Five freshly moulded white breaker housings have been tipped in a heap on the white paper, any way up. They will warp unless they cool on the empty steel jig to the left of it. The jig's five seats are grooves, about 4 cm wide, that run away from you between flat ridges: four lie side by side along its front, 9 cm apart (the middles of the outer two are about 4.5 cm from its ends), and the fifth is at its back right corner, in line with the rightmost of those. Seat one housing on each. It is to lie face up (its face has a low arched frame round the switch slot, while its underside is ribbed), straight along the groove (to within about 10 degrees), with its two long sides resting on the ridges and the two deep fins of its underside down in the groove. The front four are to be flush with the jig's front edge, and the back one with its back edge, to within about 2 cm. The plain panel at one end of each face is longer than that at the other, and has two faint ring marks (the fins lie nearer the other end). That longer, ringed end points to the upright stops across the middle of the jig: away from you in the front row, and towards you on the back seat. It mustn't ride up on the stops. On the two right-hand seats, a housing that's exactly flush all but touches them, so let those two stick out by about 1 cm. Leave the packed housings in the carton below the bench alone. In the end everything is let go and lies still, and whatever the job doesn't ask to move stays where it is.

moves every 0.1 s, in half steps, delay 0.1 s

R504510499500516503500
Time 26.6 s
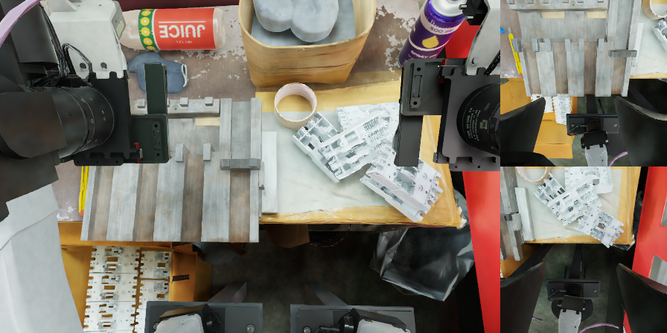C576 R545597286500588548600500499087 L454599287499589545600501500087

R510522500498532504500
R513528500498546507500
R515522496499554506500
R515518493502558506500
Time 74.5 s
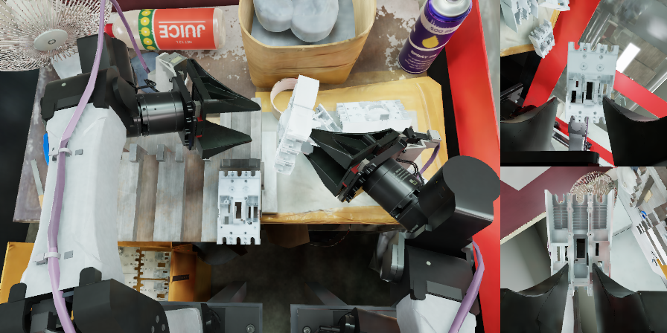C576 R511615292435520573475586454027 L491616299587541526524417549057

R492520486494492505490
R495512491497494502490
R498502494
hold
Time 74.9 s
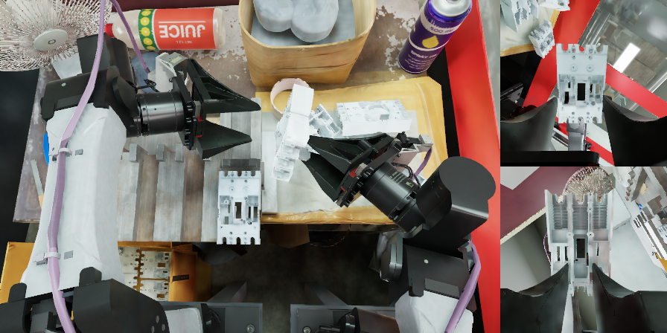C576 R510616291432520571475584452027 L491616299587541526524417549057

hold
hold
hold
L512500493503500500500
L523498487506502501500
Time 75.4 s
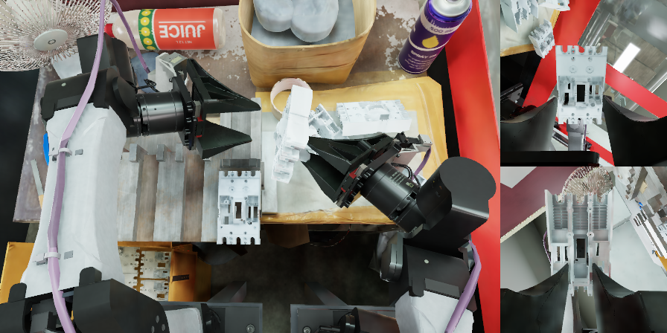C576 R510616291432520570475584452027 L491616300587541527525416548057

L531496481501502502500
L522496485
L515502490
L512508493494496502500
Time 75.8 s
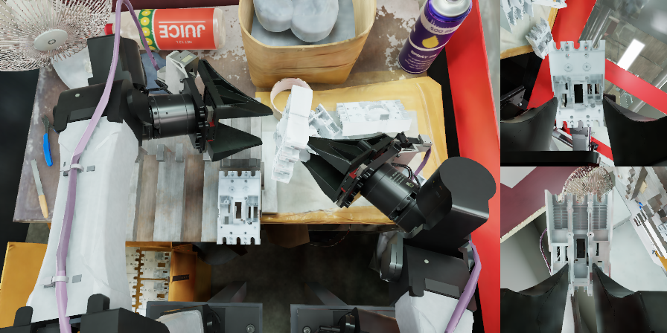C576 R510616291432520570475584452027 L496615297588540527526414544057

L515510493494498502500
L512506493493498501500
L513508494493496501500
L513508497494496502500
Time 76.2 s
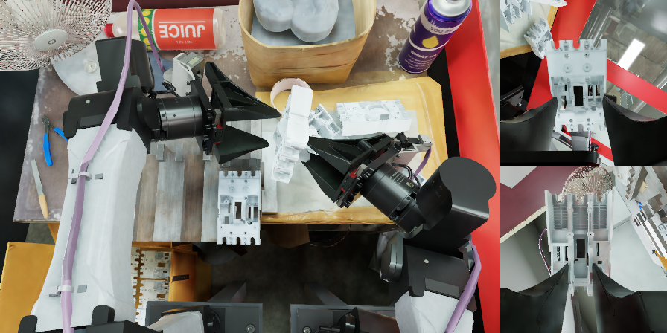C576 R510616291432520570475584452027 L498616297588540526526414543057

L512506496493496501500
L506506498493496501500
L500508497493496501500
L500506497494498502500
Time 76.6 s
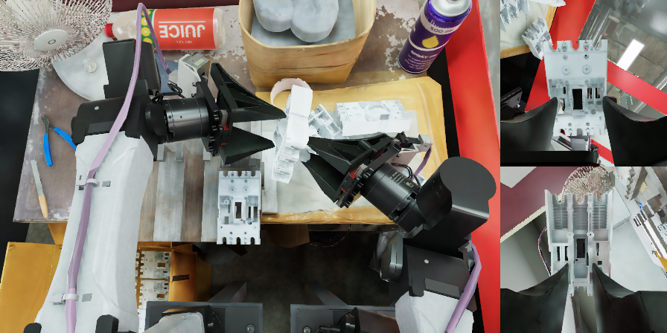C576 R510616291432520570475584452027 L500616297588540527525414545057

L499506498
L499506498
L499504498
L499504498
hold
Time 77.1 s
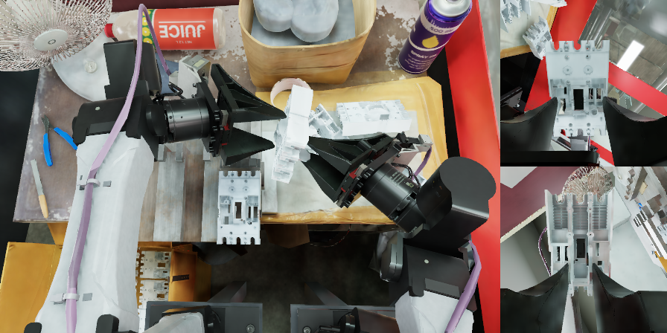C576 R510616291432520571475584452027 L499617297587541527526415545057

hold
hold
hold
hold
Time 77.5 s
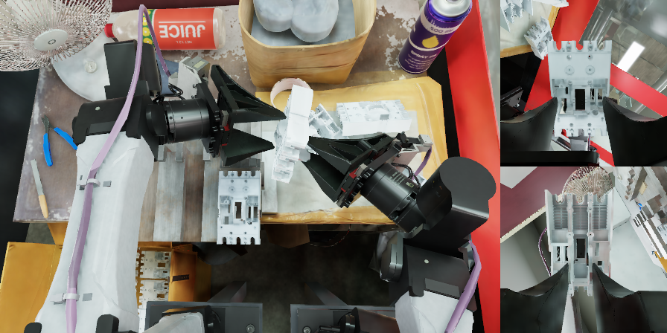C576 R510616291432520571475584452027 L499617296587541526526415546057

L500500500500500500460
L500500500500500500460
L500500500500500500461
L500500500500500500481
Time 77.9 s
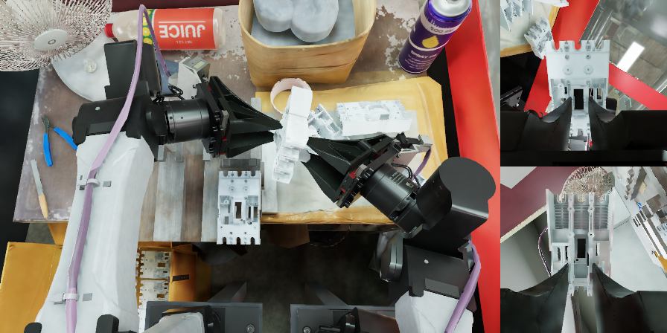C576 R510617291432521570475584452026 L499617296587541526526415546020

L500500500500500500482
L500500500500500500482
R498500501500502500522
R498500501500502500522
R500500500500500500519
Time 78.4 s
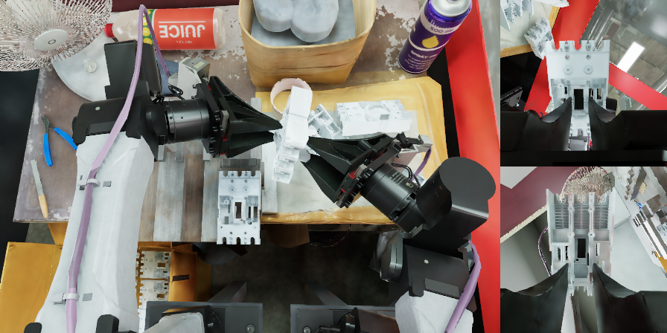C576 R510617291432521571475584452046 L499617296587542527527416547020

L502496499
L502494499
L502496499
L502496499
R516502495498500501512 L491494502
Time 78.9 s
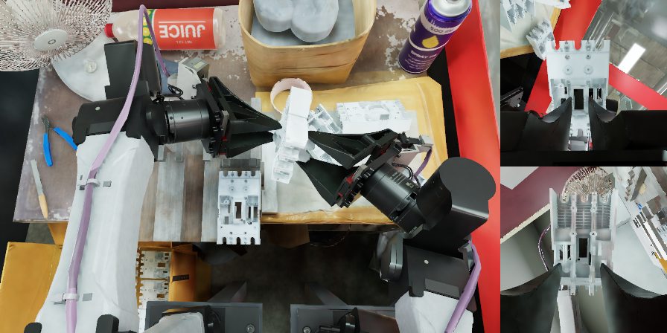C576 R510617291433521571475584452049 L499617296587542526527416547020

R534504491498500501512 L478492505
R557510485496502501507 L452492510507502505490
R569510481494502499500 L429494520516502510490
R559506484492506496500 L419502520527506522490
